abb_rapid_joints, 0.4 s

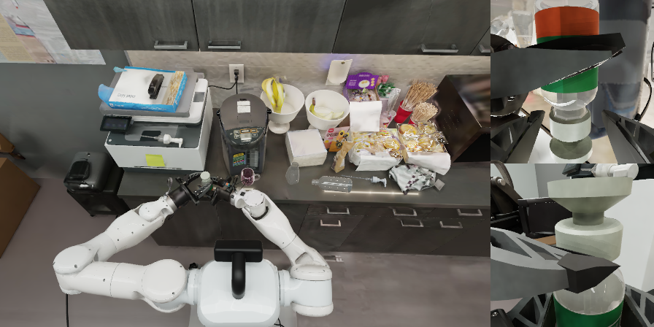R joints -65 -76 49 -102 23 30 18, 461 178 131, 45 87 -18, 89 -46 1, 35. L joints 8 -6 21 -114 105 29 16, 448 159 193, 66 -75 3, 75 66 2, 55. Camera -174 -25 1209, 57 2 -82, 2 -100 -1
T_ROB_R: MoveAbsJ [-65.5,-75.8,48.7,-102.1,23.4,30.0,18.2], vmax, fine, tool0;
T_ROB_R: g_MoveTo 34.6;
T_ROB_L: MoveAbsJ [7.9,-5.5,21.1,-113.6,104.7,28.8,15.8], vmax, fine, tool0;
T_ROB_L: g_MoveTo 54.6;

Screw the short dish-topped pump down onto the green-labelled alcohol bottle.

T_ROB_R: MoveAbsJ [-73.7,-81.4,47.5,-108.7,17.7,33.8,1.1], vmax, fine, tool0;
T_ROB_R: g_MoveTo 19.9;
T_ROB_L: MoveAbsJ [10.0,-3.2,22.9,-126.0,113.0,27.6,-10.0], vmax, fine, tool0;
T_ROB_L: g_MoveTo 31.6;
